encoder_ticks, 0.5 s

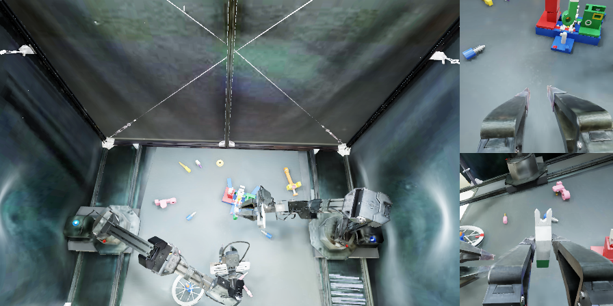R joints -21 0 58 -28 -48 30, 64 -52 155, -3 97 -23, 97 -3 -26, 16. L joints -26 57 -41 51 111 -121, -60 -9 78, 88 15 -45, 14 -99 -6, 20. Camera -202 5 1269, 43 -2 -90, 2 -100 3
1814,2046,2708,1728,1500,2391,16,1757,2700,1582,2627,3311,675,20

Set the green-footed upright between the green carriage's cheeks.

1696,1917,2773,1678,1577,2348,0,1757,2700,1582,2627,3311,675,20
